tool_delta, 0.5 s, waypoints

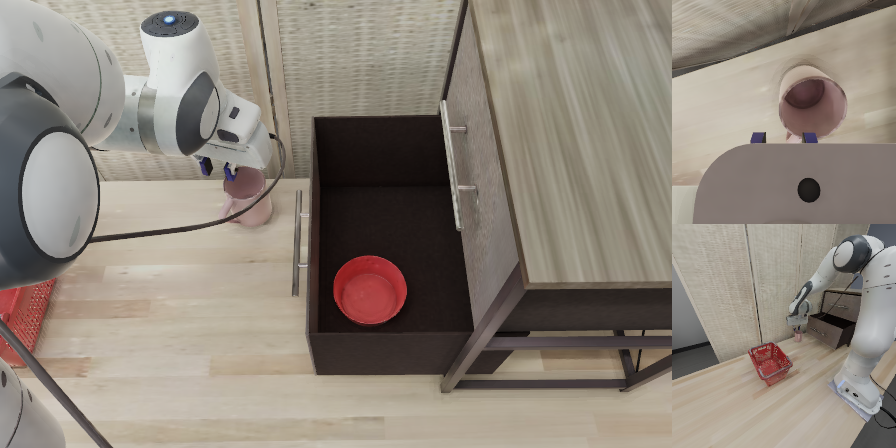R -213 722 540, -1 100 -1, 96 0 -28, 33. Camera 868, -1 86 51, 100 2 0

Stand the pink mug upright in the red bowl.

R512497516500502499501
